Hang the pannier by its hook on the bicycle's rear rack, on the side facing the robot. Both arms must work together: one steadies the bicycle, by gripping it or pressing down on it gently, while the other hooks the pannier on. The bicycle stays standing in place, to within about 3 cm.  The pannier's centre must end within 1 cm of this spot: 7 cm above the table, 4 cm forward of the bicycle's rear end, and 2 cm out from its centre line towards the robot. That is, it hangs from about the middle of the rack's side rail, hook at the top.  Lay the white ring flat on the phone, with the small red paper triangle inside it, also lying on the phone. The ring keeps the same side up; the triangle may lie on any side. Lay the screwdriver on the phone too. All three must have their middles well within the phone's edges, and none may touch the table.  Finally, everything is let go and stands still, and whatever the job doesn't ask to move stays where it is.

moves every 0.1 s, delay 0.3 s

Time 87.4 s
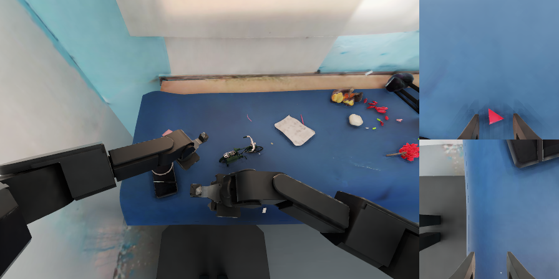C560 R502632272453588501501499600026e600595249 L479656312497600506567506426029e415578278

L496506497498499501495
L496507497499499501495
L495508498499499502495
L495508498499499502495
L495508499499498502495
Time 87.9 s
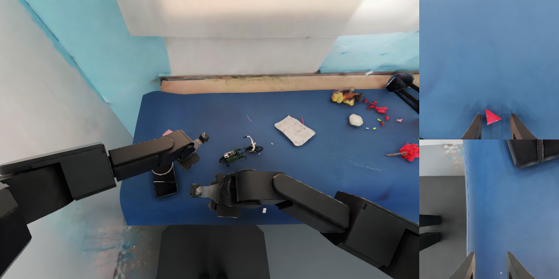C560 R502632272453588501501499600026e600595249 L480656312498600505566505425024e415578278

L494509499499498502495
L494509499499498502495
L493509500500498502495e502497504
L493509500500498502495e502497504
L492509500500499503495
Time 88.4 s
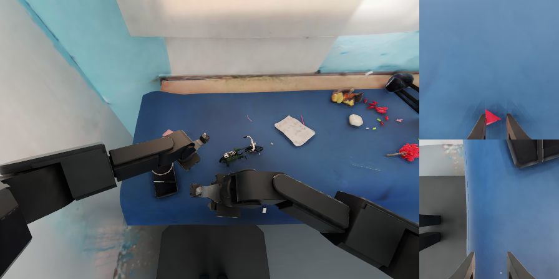C560 R502632272453588501501499600026e600595249 L480656311499600504566504425017e416578278

L492509497499499503495
L492508498500498502495
L492507500500498502495
L492507499500498502509
L492507499500498502500
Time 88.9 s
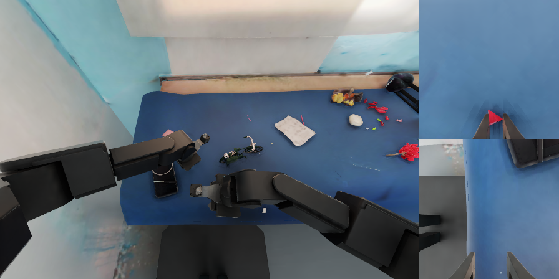C560 R502632272453588501501499600026e600595249 L481656311499600504566504425011e416578279

L492507499500498502500
L492507499
L492508499500498503500
L492508499500498502500
L492507499
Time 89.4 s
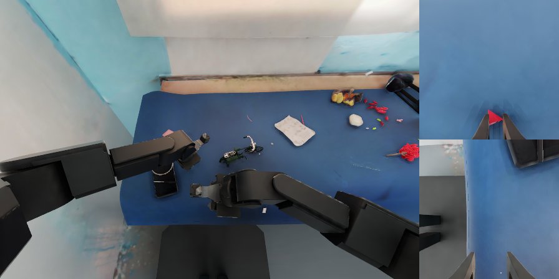C560 R502632272453588501501499600026e600595249 L481656311499600504566504425011e416578279

L493507498
L493508497
L492500498
L493492497
L493478497
L498465497
L498463499501502498500
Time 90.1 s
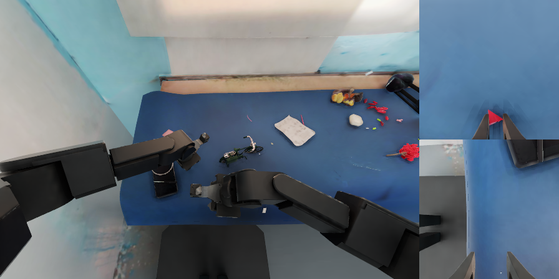C560 R502632272453588501501499600026e600595249 L479656311497600504567505426011e415577279

L494468498502502497500
L478484491e475480496
L470494488e472479492
L476497493
L483501490
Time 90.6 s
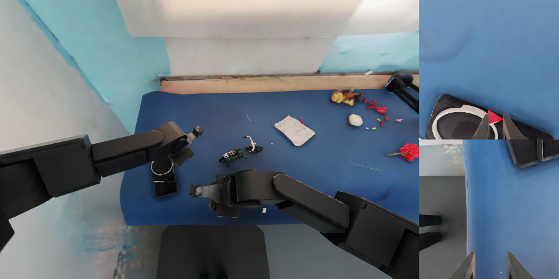C560 R502632272453588501501499600026e600595249 L473645311496600505568506427011e408572278

L488502488499502498500
L487502488
L488507488
L496510488498501499500
L497509489
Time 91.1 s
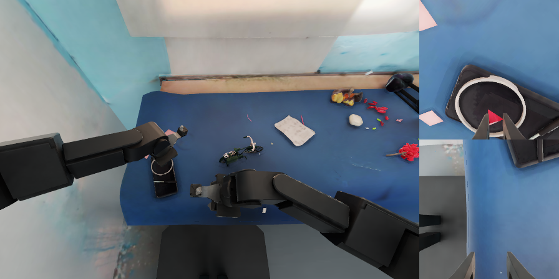C560 R502632272453588501501499600026e600595249 L461644311495600507568508427011e399566275

L497510491
L497512493e502500501
L499513492
L499510493
L502508497
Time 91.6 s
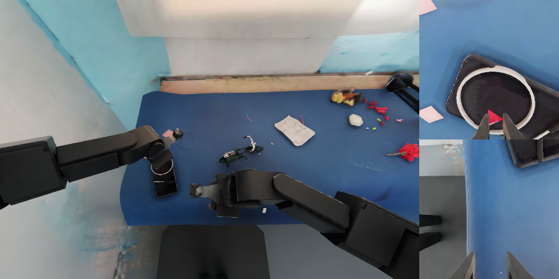C560 R502632272453588501501499600026e600595249 L458646309496600507568507427011e397565273

L503509497
L504509497
L504506495
L507505494
L508504493
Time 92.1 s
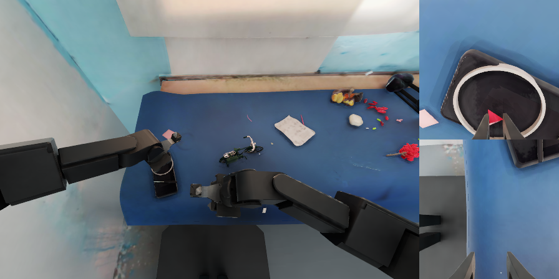C560 R502632272453588501501499600026e600595249 L456650309495600506569508428011e397565273

L508504493
L508504493
L508504493
L508504493
L508503495
L506500498
L502500499
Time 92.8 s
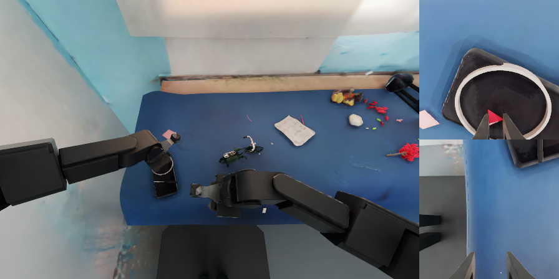C560 R502632272453588501501499600026e600595249 L455651309495600506569508428011e397565273

hold
hold
L501500499499500500515
L500500499499500500515
L501499500500500499510
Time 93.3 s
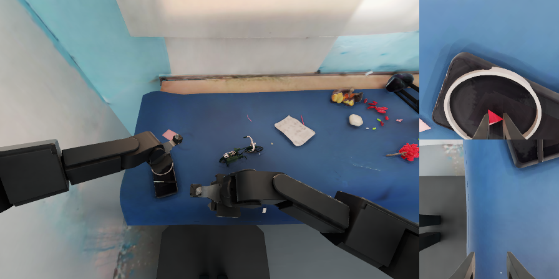C560 R502632272453588501501499600026e600595249 L457652308496600505568507427011e398566273

hold
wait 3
L501491499
L500484499
L500470499
L497459500
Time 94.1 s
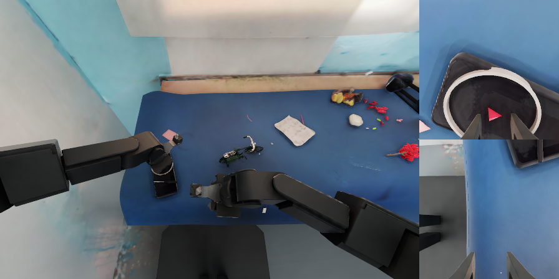C560 R502632272453588501501499600026e600595249 L457652308496600505568506427025e398566273

L483456503
L474460501
L467471496
L471478496
L477482499
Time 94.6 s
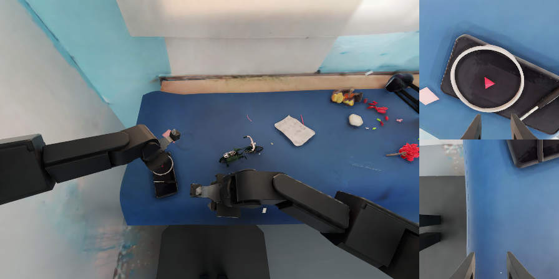C560 R502632272453588501501499600026e600595249 L455640305496600503567505426025e393561272

L485485501
L487487502
L489487501
L487487501
L488488502
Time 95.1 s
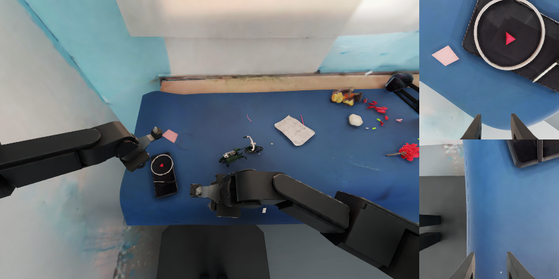C560 R502632272453588501501499600026e600595249 L444634302496600503568505426025e384552266

L490489502
L493491502e496488501
L493490503e496487500
L491490502
L491492498
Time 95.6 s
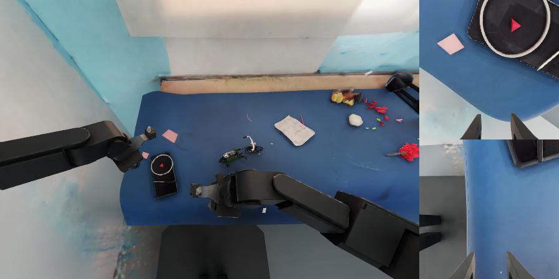C560 R502632272453588501501499600026e600595249 L440631302497600503568504427025e382549264

L492493499
L496494500
L498494500
L498494501
L497495501
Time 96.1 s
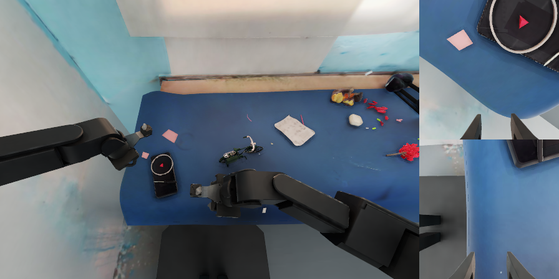C560 R502632272453588501501499600026e600595249 L438630302496600504568505427025e380546263

L497495501
L497495501
L497495501
L497495501
L497495501
L497495501
L498497500
L500498500
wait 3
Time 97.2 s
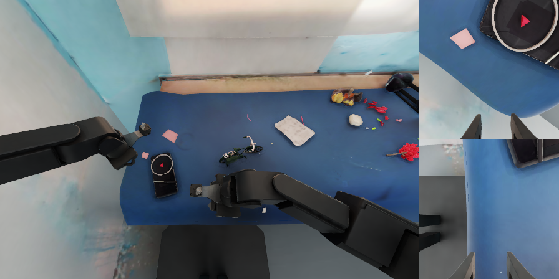C560 R502632272453588501501499600026e600595249 L438629302496600505568506427025e380546263

hold
hold
hold
hold
hold
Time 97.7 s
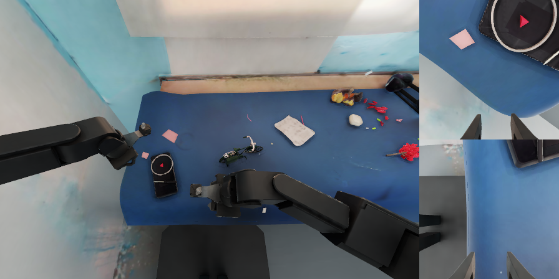C560 R502632272453588501501499600026e600595249 L438628302497600505568506427025e380546263

hold
hold
hold
hold
hold
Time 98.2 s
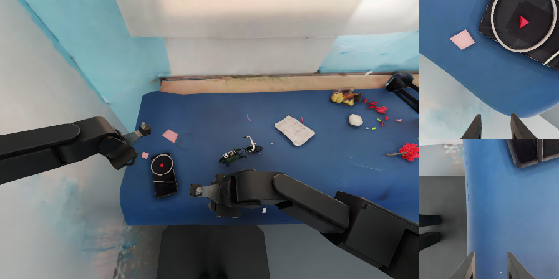C560 R502632272453588501501499600026e600595249 L438628303497600505568506427025e380545263

done
